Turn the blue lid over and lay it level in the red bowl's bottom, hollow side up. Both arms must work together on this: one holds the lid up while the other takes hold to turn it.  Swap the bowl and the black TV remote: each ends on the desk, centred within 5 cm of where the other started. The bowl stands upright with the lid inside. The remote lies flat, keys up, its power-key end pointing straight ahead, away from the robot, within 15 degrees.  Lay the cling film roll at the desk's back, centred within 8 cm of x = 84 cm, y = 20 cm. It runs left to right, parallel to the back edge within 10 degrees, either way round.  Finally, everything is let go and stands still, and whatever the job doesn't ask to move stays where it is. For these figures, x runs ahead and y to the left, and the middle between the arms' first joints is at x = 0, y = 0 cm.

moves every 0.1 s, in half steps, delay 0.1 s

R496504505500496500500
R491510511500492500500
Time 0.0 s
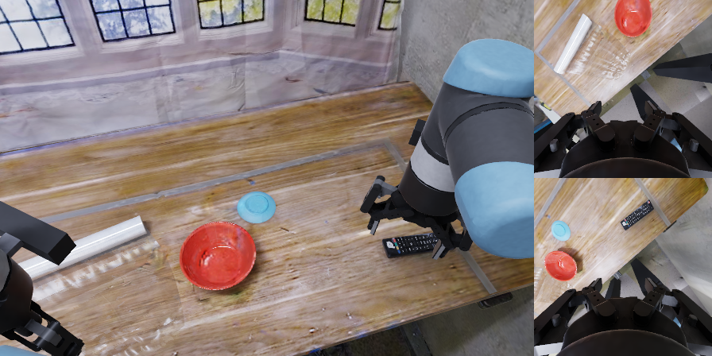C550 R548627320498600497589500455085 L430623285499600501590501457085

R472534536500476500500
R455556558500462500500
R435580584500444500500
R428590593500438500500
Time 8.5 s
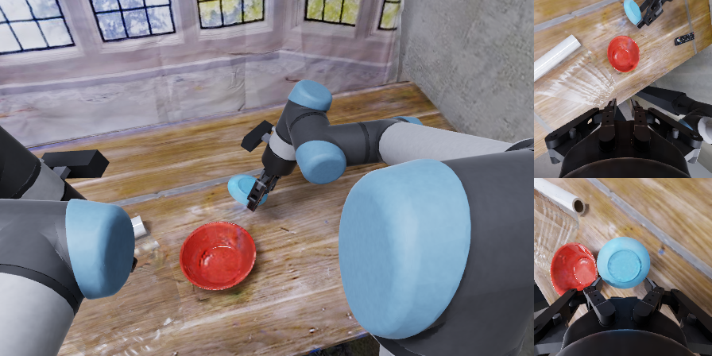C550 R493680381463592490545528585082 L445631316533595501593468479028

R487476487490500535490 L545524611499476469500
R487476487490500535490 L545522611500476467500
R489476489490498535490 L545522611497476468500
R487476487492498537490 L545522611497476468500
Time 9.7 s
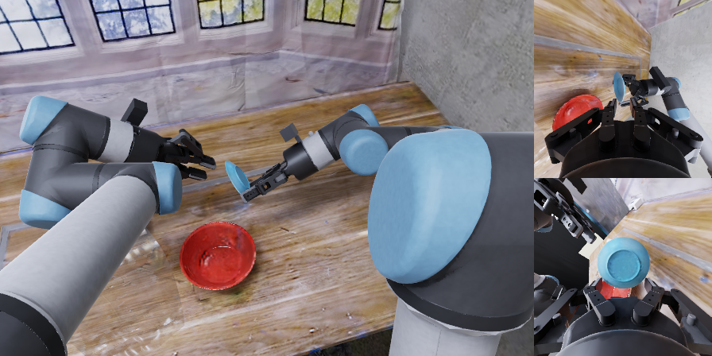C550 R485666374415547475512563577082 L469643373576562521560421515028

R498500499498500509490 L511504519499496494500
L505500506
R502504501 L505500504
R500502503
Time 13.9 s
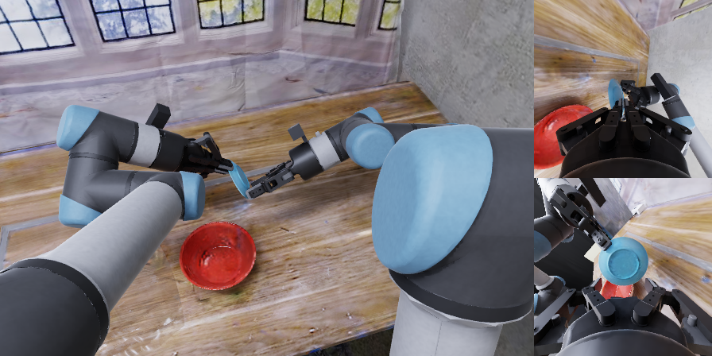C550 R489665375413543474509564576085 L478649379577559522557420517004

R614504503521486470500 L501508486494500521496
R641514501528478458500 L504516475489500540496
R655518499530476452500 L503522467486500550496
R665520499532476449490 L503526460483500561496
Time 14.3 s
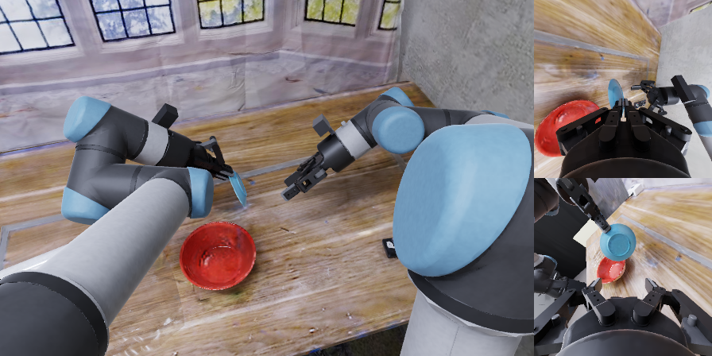C550 R510666375426562473513552584085 L478652375566572519569431521004

R665520499532476449490 L503526460483500561496
R665518499531476451490 L503526460482500562496
R666518498529476449500 L503524460484500563496
R665518496529478449500 L503522460484500563496
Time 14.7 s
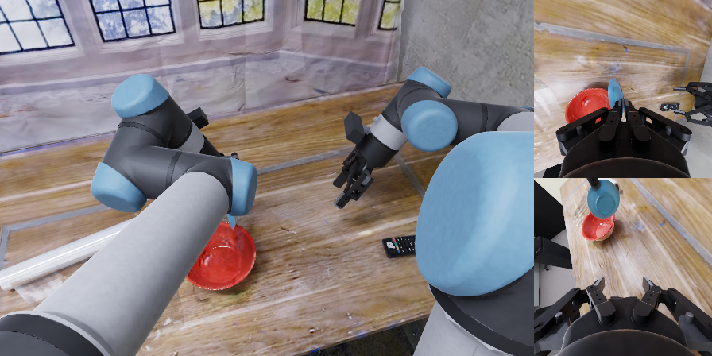C550 R540670375455586478512530595075 L479658368533594509590466527004

R665518496530476448500 L505520461483500561496
R656518497530478452500 L504520462483500561496
R649516497527478455500 L504522462482500562496
R611512497520484468500 L504524462484500563496
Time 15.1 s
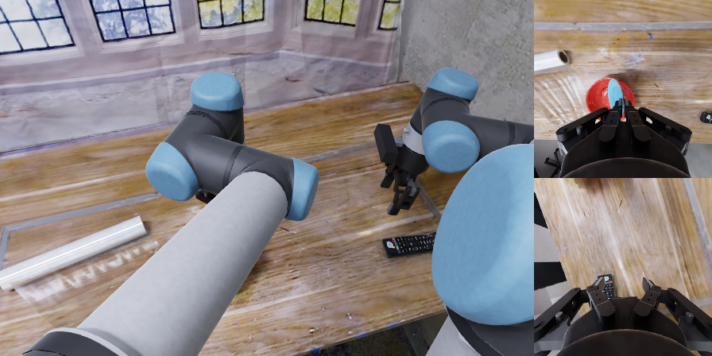C550 R568674374486599492504509600075 L479663360494600497596507528004

R581506497514488475500 L504524462482500562496
R538502499506496489500 L505520468485500552496
R521500499502498494500 L504516475488500541496
R506500499 L504510488494500524496
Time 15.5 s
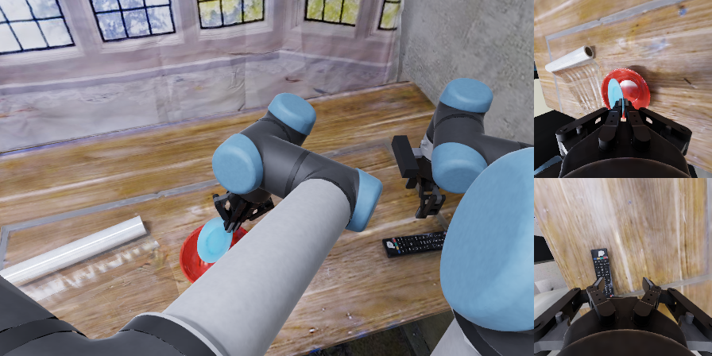C550 R581675374500600499498501600075 L479667353458590487586544525004

R504500498 L502504494497500513496
hold
hold
L502500504
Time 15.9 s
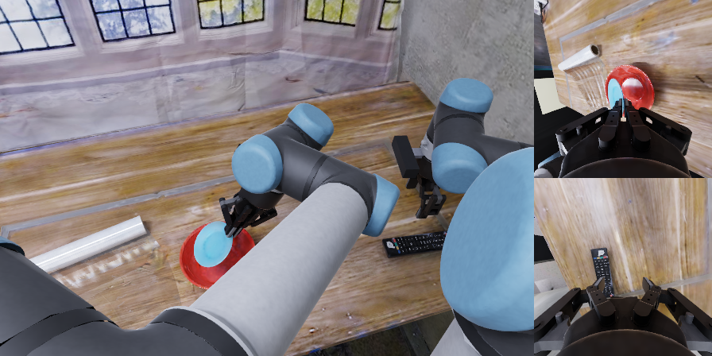C550 R581675374500600500498500600075 L479668351451586485582552524004

L502500504
hold
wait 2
R505500491 L500506500
R506500482500496500500 L500512500
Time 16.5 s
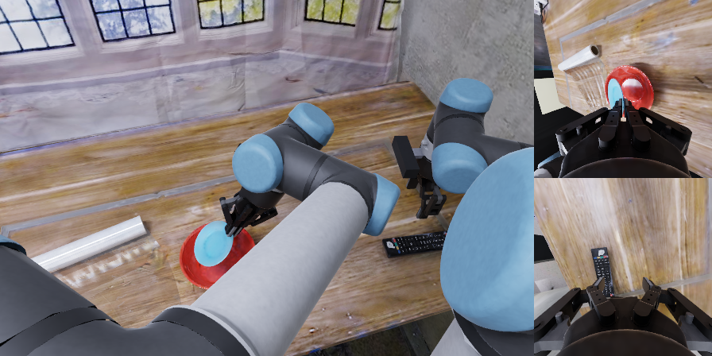C550 R581675374501600499498501600075 L480668351451586485582551524004

R512500451500490500500 L500532500
R518498428500482500500 L498548499
R519512426500484500500 L497560498
R517526442500486500500 L497562498
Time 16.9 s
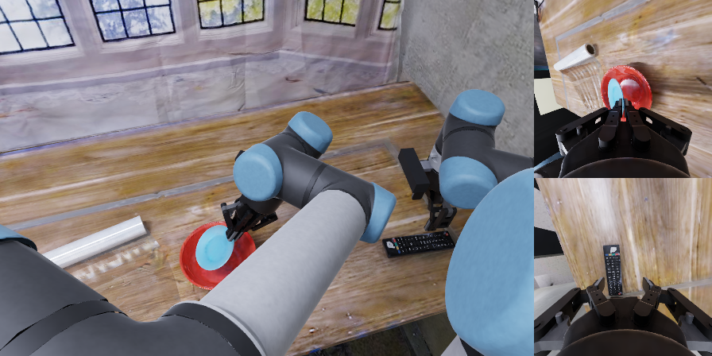C550 R584675365500600499491501600075 L480674352451586485582551524004

R509554469500494500500 L497554498
R505568486 L497544498
R503578500 L496526499
R502576501 L496518499
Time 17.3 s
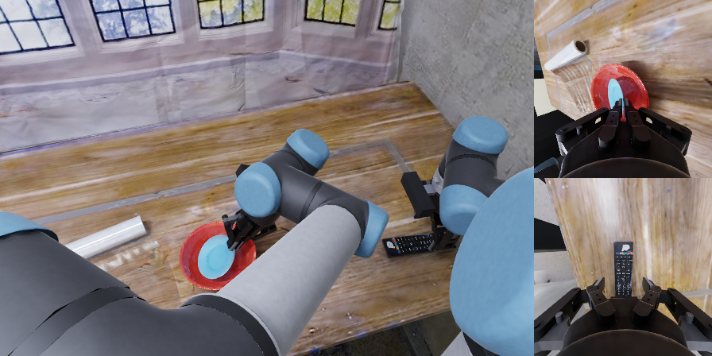C550 R585685359501600499486501599075 L479683351451586485582551524004

R500560500 L496508499
R500546500 L497504498
R501526498 L496502499500500500514
R500516500 L496502499500500500510
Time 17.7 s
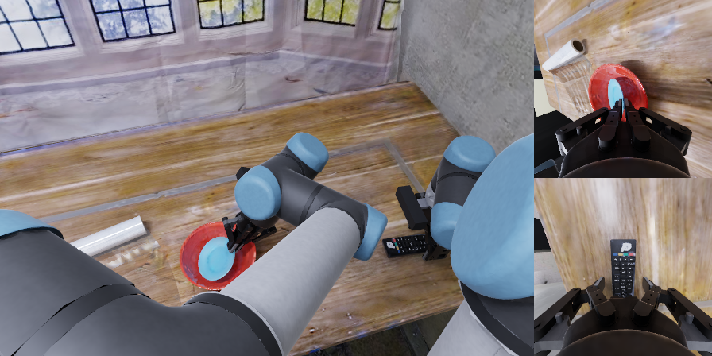C550 R585695359501600499486501599075 L479684351451586485582551524004

R500506500500500500460 L498500499500500500510
R500504500500500500460 L498498499
R500502500500500500460 L503488500
R500502500500500500460 L506480502
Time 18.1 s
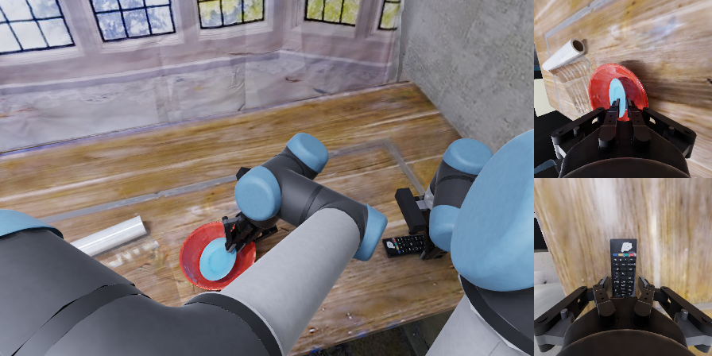C550 R585696359501600500486501599052 L479684351451586485582551524014

R500502500500500500460 L512470504
R500502500500500500460 L515466504
R500502500500500500460 L515460504
R500502500500500500460 L510456503501500496500
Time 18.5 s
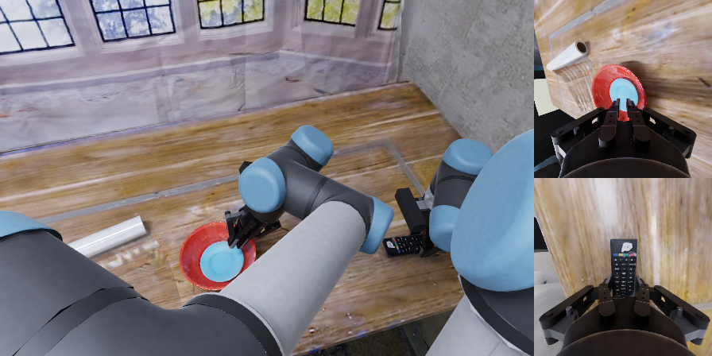C550 R585696359501600500486500599044 L481680352450586485582552524014

L488454503503506480500
L467454500504510465500
L438470498506514449500
L426488498505516441500
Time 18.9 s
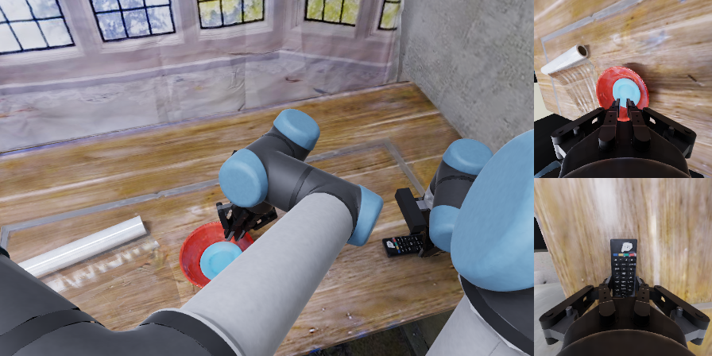C550 R585696359501600500486500599044 L479673352462592489590539521014

L415504495508518435518
L415506495509518433518
L415508495509518433516
L414508497509518433500
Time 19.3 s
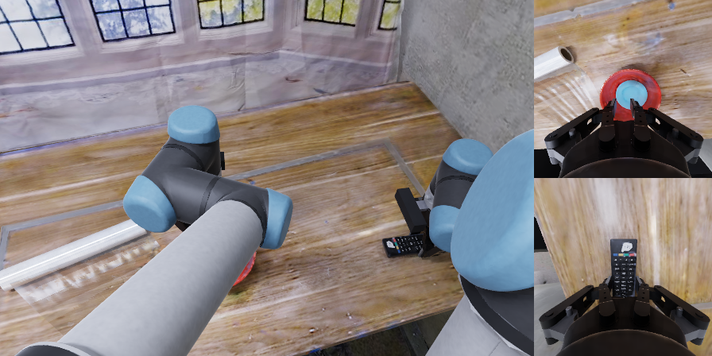C550 R585696359501600500486500599044 L465673351501600495599500511030

L417508496506518436500
L419508493508518438500
L435506495505514451500
L450504496505510464500
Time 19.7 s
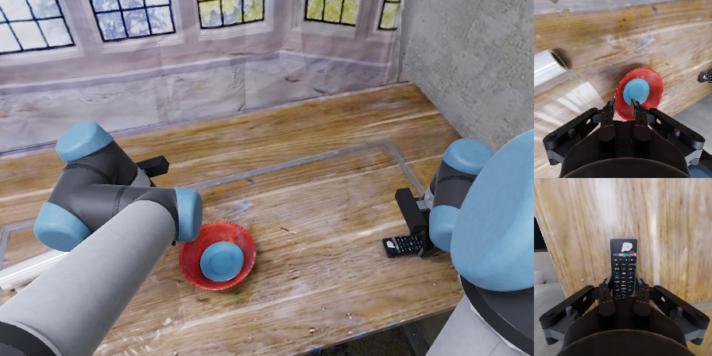C550 R585696359501600500486500599044 L451675351539592497592461498032

L471502498502504481500
L483502499502502491500
L493500499
L493500499
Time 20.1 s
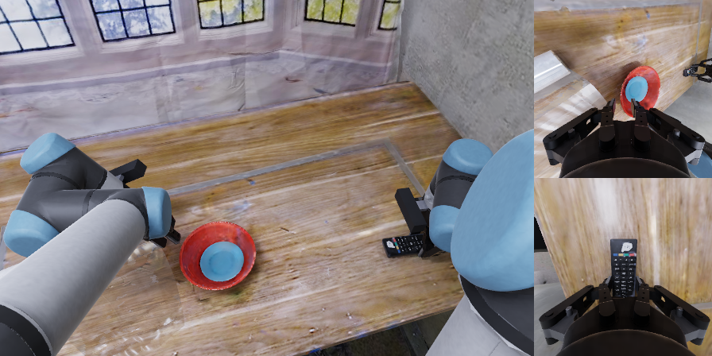C550 R585696359501600500486500599044 L447675351550586497586450494032

L494500498
L494500498
L494500498
L494500498
L494500498
hold
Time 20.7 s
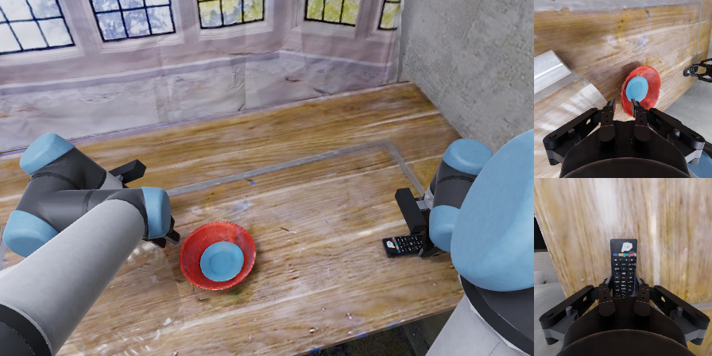C550 R585696359501600500486500599044 L446676350550586497586450494032

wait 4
R498494499 L503504500
R498486499 L507508501
R506458499500492500490 L517528501
R514436501500484500490 L527546501
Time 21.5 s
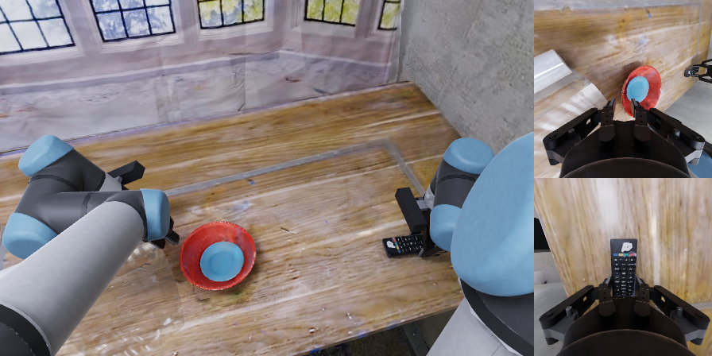C550 R585694358501600499486501599044 L446676350550586497586450495032

R534438501500464500490 L534558499
R550456501500448500490 L535556497
R566476500500432500490 L528544496
R570484498502428501490 L522534497
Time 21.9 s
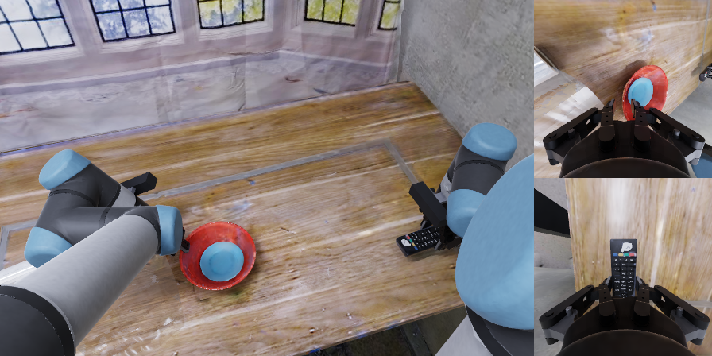C550 R591686358500600499462501593044 L451685350550586497586450495032

R572492498502426501490 L514520498
R571494500502426501490 L511512499
R571494500501426498490 L508506499498500499468
R571494500501424498490 L508504499498500499468
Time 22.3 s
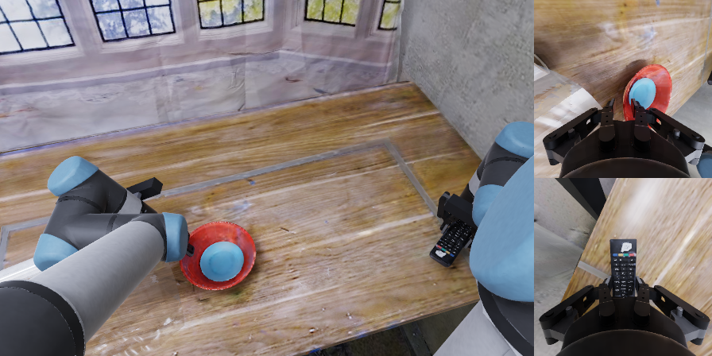C550 R604684357500600499424501565044 L452688350550586497586449495030

R568494497500428500490 L508504499498500499471
R566494500500432500490 L506504499500502500486
R548494500500450500490 L506506499499502502494
R534496501500466500490 L506506499499502502494
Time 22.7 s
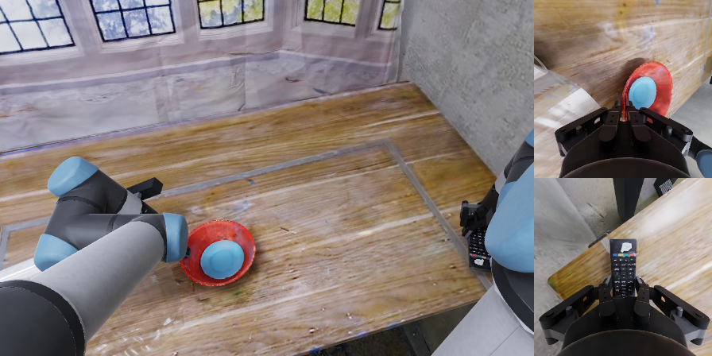C550 R616684356500600499403501526044 L453688350551586498586449495006

R519496502500484500490 L506504499497500500494
R510498503500494500490 L506506499
R503498502 L506506499
R503498502 L504506498
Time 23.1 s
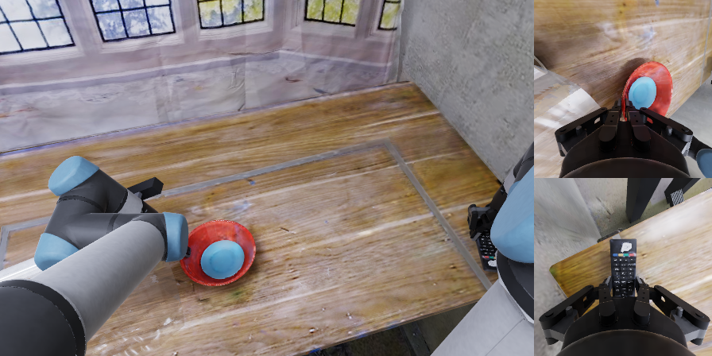C550 R619684356500600499401500515044 L453688350551586497586449495006

R503496502 L504506498
R503496502 L504506498
L504506498
L504506498
L504506498
L504506498
L504506498
L504500498
L504494498
L507474501
L512454501
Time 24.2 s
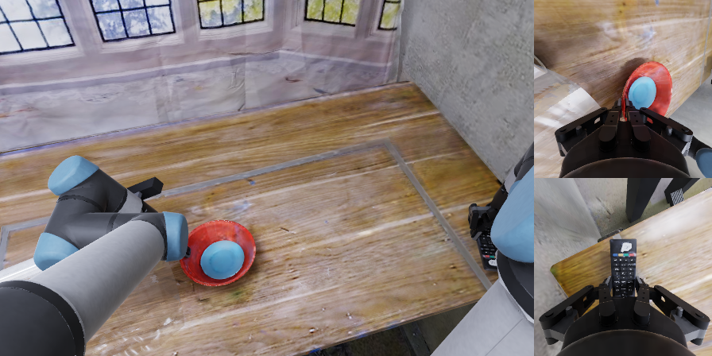C550 R619683356500600499401501515044 L453687350551586497586449495006

L538450507502504501494
L562458508
L601476513500508500494
L625488516500508500494
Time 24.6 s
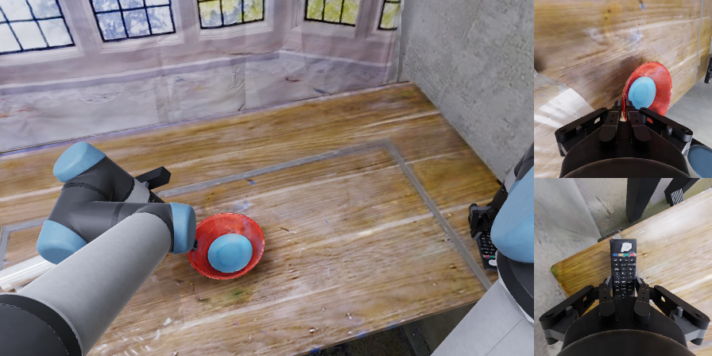C550 R619683356500600499401501515044 L460680351551586496586449494006

L646496520500512500494
L652500519500510500494
L654500521500510500494
L653502518500510500494
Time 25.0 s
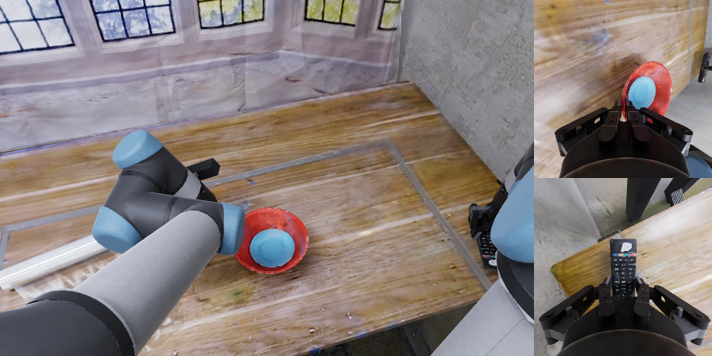C550 R619683356500600499401501515044 L484679354550586493585449489006

L652502519500512500494
L653504518499512502494
L653504518499510502494
L655504516500510500494
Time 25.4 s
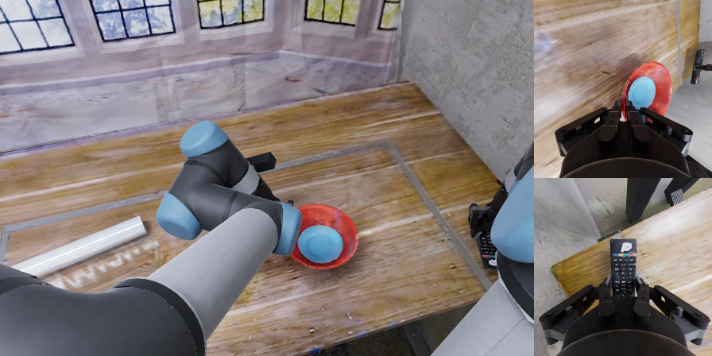C550 R619683356500600499401501515044 L511679357550586490585449483006

L653504515500510500494
L655504516500510500494
L653504515499510502494
L653504515499510502494
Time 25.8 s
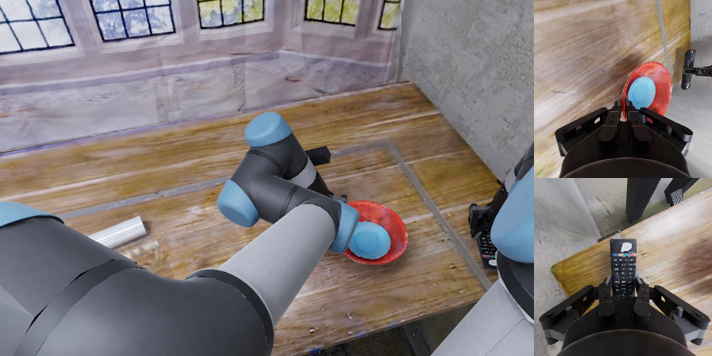C550 R619683356500600499401501515044 L538679361549586487583449479006

L643508512499510502494
L633510512500510500494
L601526507500508500494
L575538505
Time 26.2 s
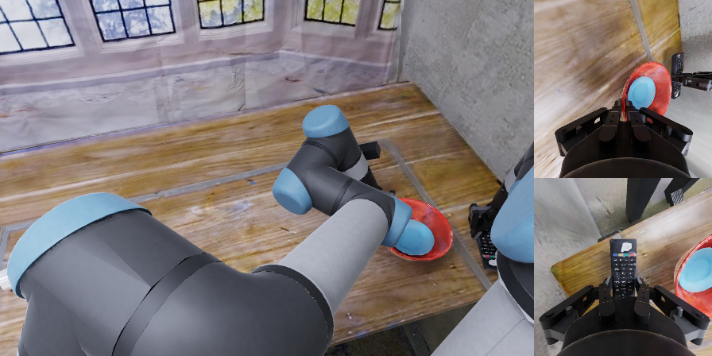C550 R619683356500600499401501515044 L562680364548586484582449474006

L540548498
L522546497
L511536496
L509528495
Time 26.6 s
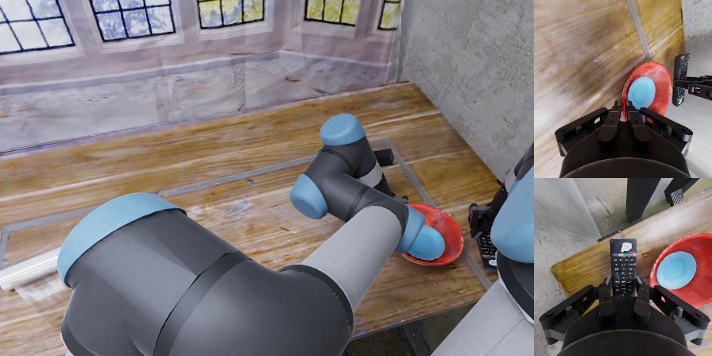C550 R619683356500600499401501515044 L568687365548586484582449473006

L509516495
L508512493
L508510493
L506510492
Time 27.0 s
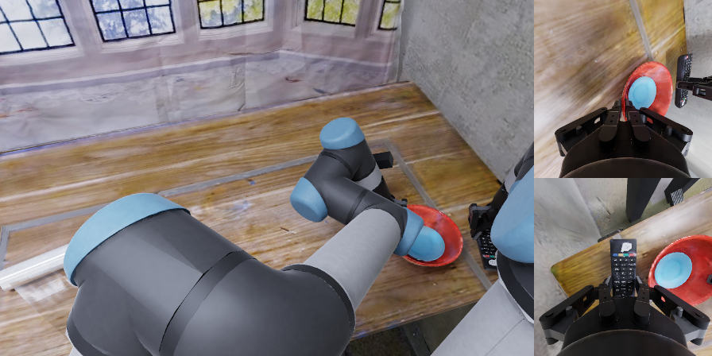C550 R619683356500600499401501515044 L568688365548586484582449473006

L506510492
L506510492
L506510492
L506510492
L506510492
L506510492
L506510492499502502522
L506510492499502502522
L504508495499502502522
L505506496499502502510
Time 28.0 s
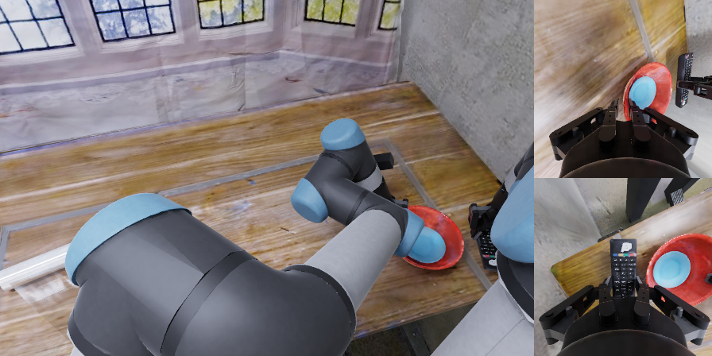C550 R619683356500600499401501515044 L569689365548586484582449473023

L505506496
L505504496
L504504498
L504504498
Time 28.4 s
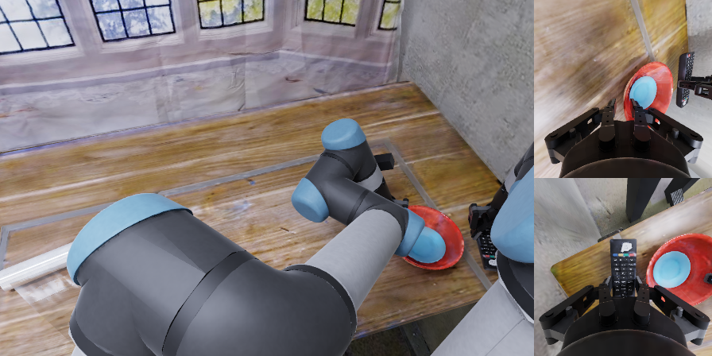C550 R619683356500600499401501515044 L569689364548586483582449472028

L504504498
L504502498
L504502498
L501500498
hold
L490482503
L481464505
R500498500 L464442510
R500496500 L452430513
R493468499 L420442511503506502500
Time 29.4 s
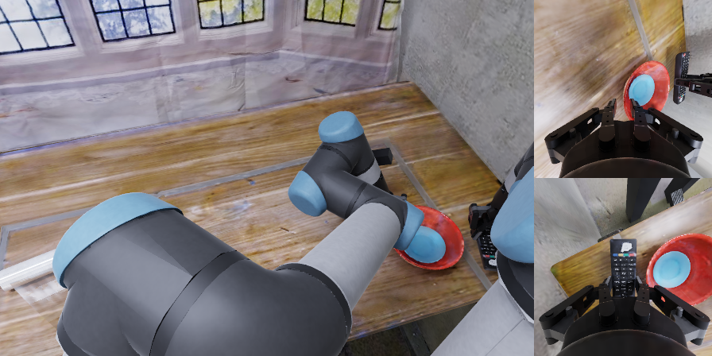C550 R619683356500600499401501515044 L565684365547586482582450472028

R487442500500498500490 L397460506506510505500
R447440500500494500490 L360478500509516507500
R413460498500492500490 L343480497511518509500
R368486494500488500490 L330482494510522510500
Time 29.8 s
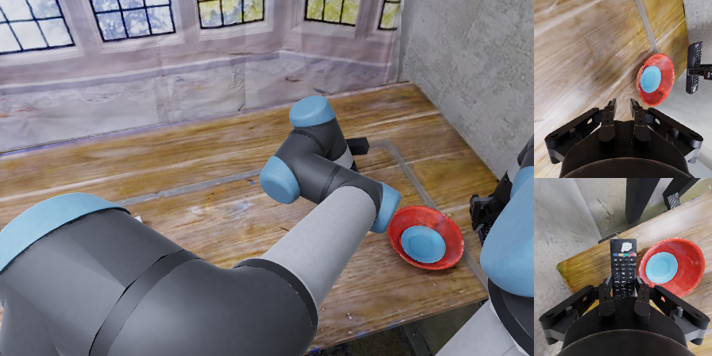C550 R614675356500600499401501514044 L546678365543589482581454464028

R349496492500488500490 L330484494511522511500
R333504490500486500490 L330484494511520511500
R333504490500486500490 L328484493511520511500
R333504490500484500490 L328484493510520510500
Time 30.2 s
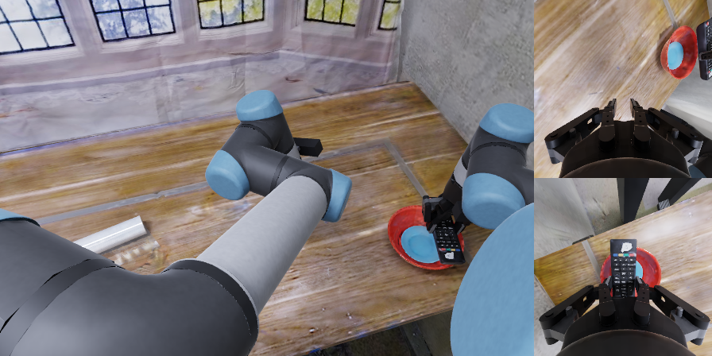C550 R587673355501600499400501506044 L516676363534593483578463450028

R333504490500484500490 L328484493510520510500
R332504488500486500490 L330486494510520510538
R333504487500486500490 L328484493511520511538
R335504488500486500490 L329486492511522511536
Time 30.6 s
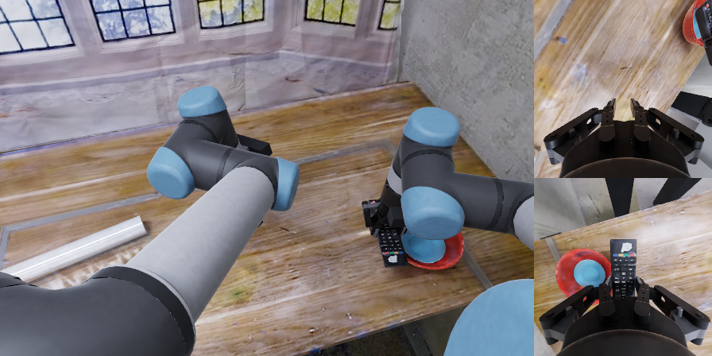C550 R557674354501600500400501497044 L486674362525596484573471438036

R333504490500486500490 L329486492511522511523
R333506490499486502490 L329486492510522510510
R335506491497486500490 L329486492510520510500
R336506489498484499490 L331486490510520510500
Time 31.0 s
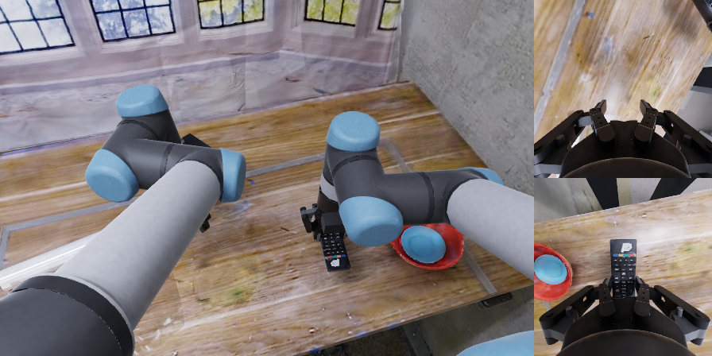C550 R527674352500600500401500489044 L456672361516598488564480426066

R333504490500486500490 L331486490511520511500
R335512488500486500490 L331486490511520511500
R333518490499486502490 L328486490511520511500
R346546489498486499490 L331486490510520510500
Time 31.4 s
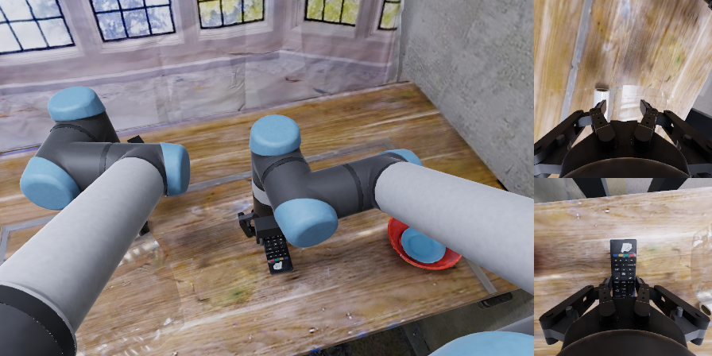C550 R497674350500600500402500480044 L426671359508599493555489417066

R356568490498486499490 L332484491511520511500
R398586491498490499490 L361486493508518509500
R431588492500494500490 L385490494507514508500
R471576495 L431494497505508504500
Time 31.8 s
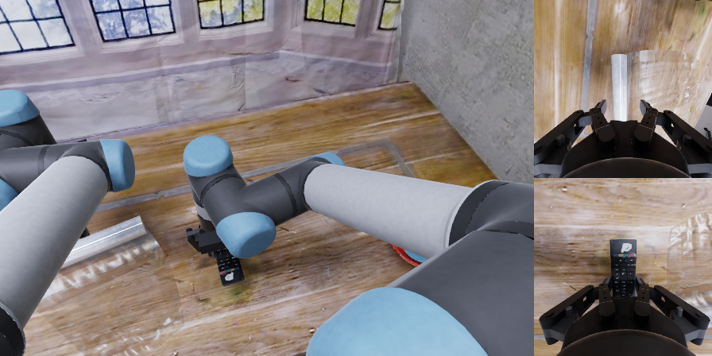C550 R474686349501600500404500473044 L399669358501600498544497410066

R486562495 L460496497
R499538494 L486498499
R499526494 L491498498
R499512494 L493498499
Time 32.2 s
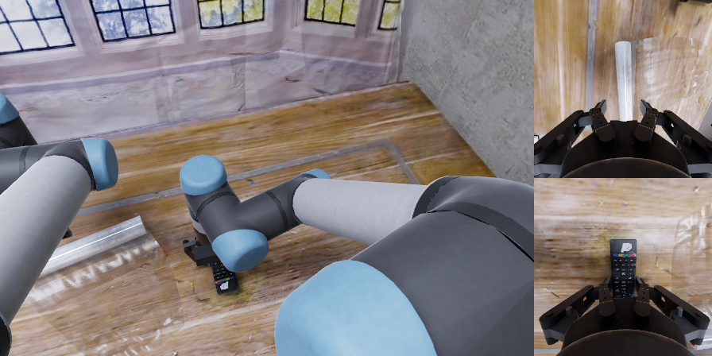C550 R471694349500600500404500472044 L393668358500600499541499409066

R499510494 L493498499
R499506494 L494498498
R499506494 L494498498
R499506494 L494498498
R501506496 L494496501
R500504497 L496496499
R500504497 L494498498
R501506496 L494498498
R502506497 L494498498
R502504497 L496498499
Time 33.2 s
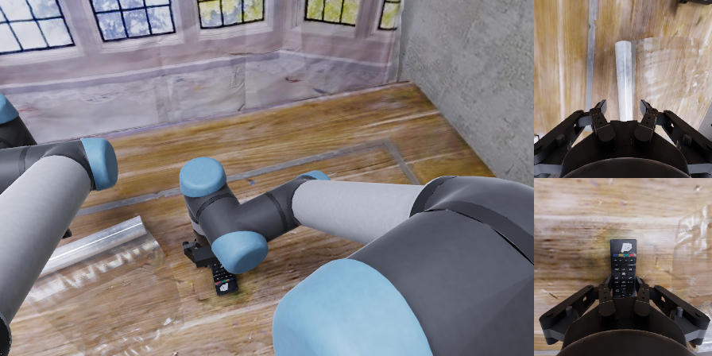C550 R471695349500600500404500472044 L392668358500600499541499409066

R502504497 L496498499
R502504497 L496498499
R502504497 L496498499
R502504497 L496498499
R502504497 L496498499
R502504497
R502504497
R502504497
R502504497
R502504497498500499520 L500506500
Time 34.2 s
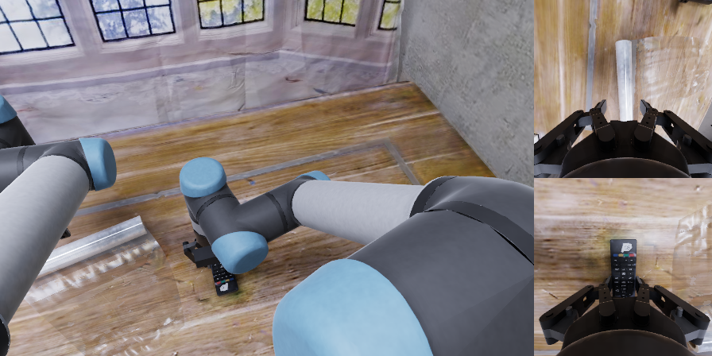C550 R471695349500600501404500472044 L392668357500600499542499409066

R502504497498500499520 L501514498
R502504497498500499520 L501546496500498500500
R501504498498500499515 L501574493500496500500
R501488498 L502596491500494500500
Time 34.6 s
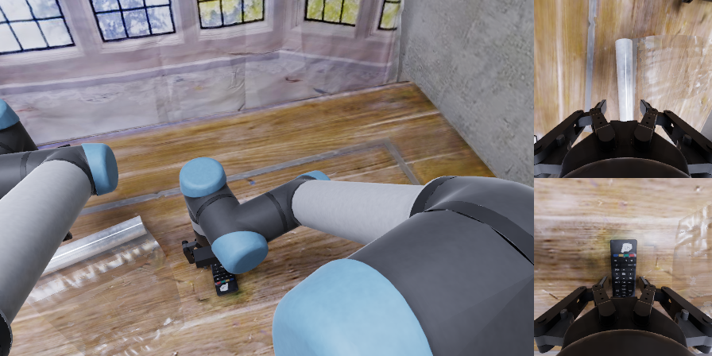C550 R471695349501600500404501472062 L392672357500600500542500409066

R500470500 L502598491
R500434500 L502590491500496500500
R500408503 L502578491
R522400504 L502552494500496500500
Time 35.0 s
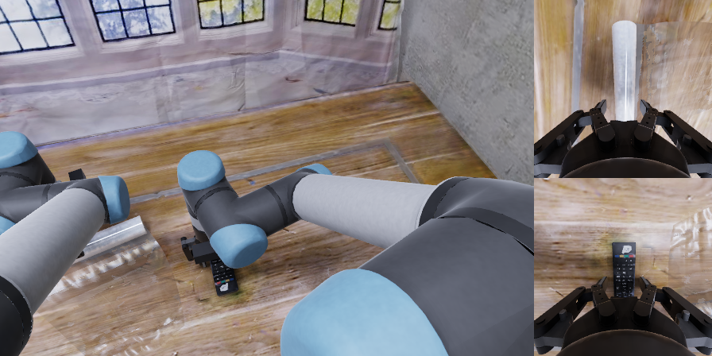C550 R472689348501600499404501472064 L392688356500600500545501411066

R544408509 L501536496
R581420510 L501518496
R601426510 L501512496
R598442508 L501506496
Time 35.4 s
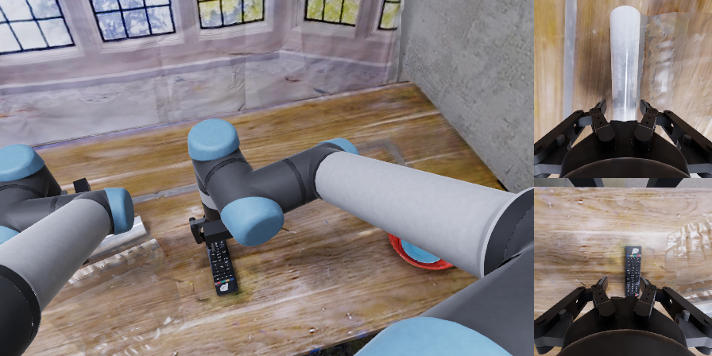C550 R481674349501600499404501472064 L392694356500600501546501411066

R579452509 L501504498
R545472504 L501504498
R523484503
R506496502
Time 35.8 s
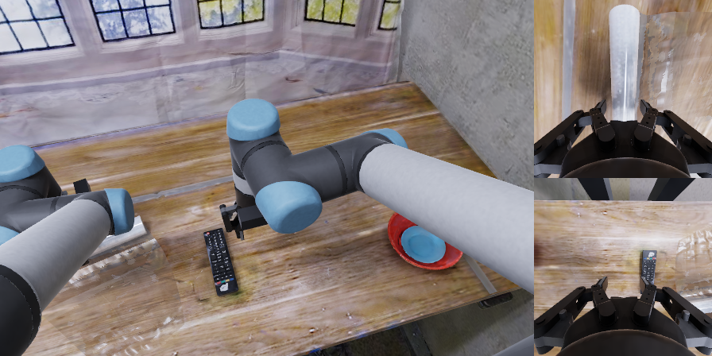C550 R494666350501600499404501472064 L392694356500600501546501411066

R503496502
R503496502
R502496501
R502496501
R502496501
R502496501
R502496501
hold
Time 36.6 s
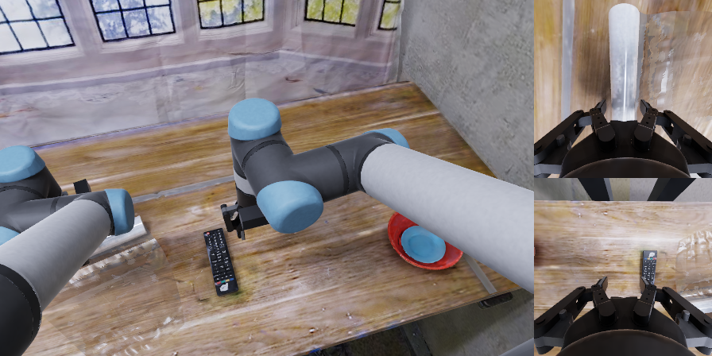C550 R494666350501600499404501472064 L392694355500600500546500411066

hold
L500500500500500500460
L500500500500500500460
L500500500500500500460
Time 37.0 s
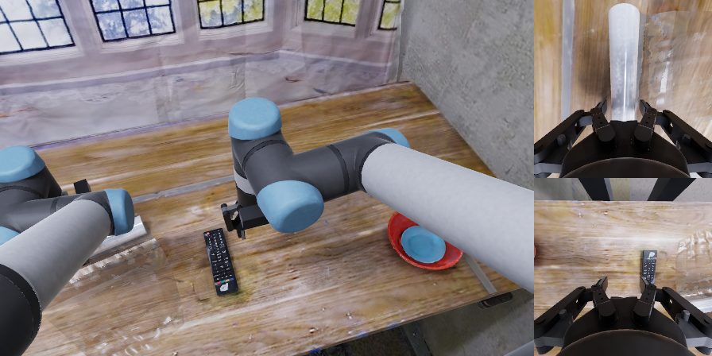C550 R494666350501600500404501472064 L392694355500600500546500411056

L500500500500500500460
L500500500498500499460
L500500500498500499460
L500500500500500500460
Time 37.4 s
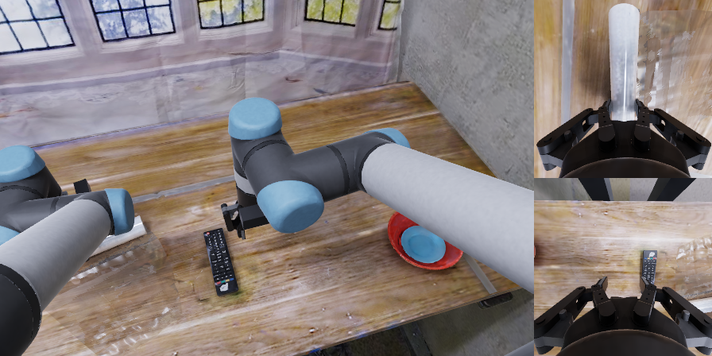C550 R494666350501600500404501472064 L392694355500600500546500411043

hold
hold
hold
hold
